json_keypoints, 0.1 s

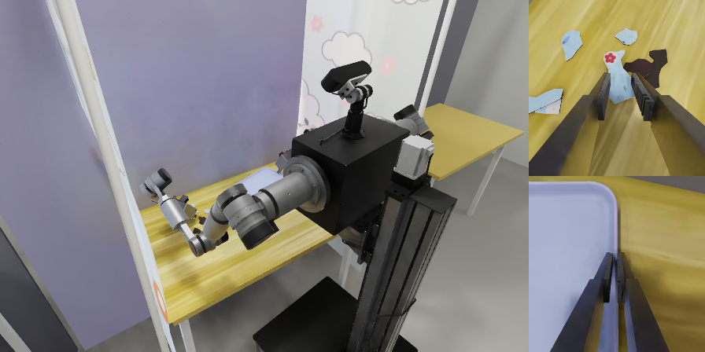R 564 -266 23, 51 7 -86, 14 -99 -1, 5. L 537 266 41, 20 -56 -81, -94 -34 1, 22. Camera -445 691 940, 63 -53 -56, -65 -76 0
{"right": {"points": [503.8, -275.0, 126.3, 562.6, -253.5, 23.2, 566.1, -278.5, 23.1]}, "left": {"points": [513.7, 333.1, 137.8, 517.9, 259.0, 41.2, 556.9, 273.2, 40.9]}}

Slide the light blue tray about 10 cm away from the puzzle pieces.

{"right": {"points": [505.6, -281.1, 126.8, 564.0, -260.1, 23.3, 567.4, -284.5, 23.2]}, "left": {"points": [513.5, 333.0, 137.5, 519.3, 259.6, 40.9, 555.1, 272.6, 40.7]}}
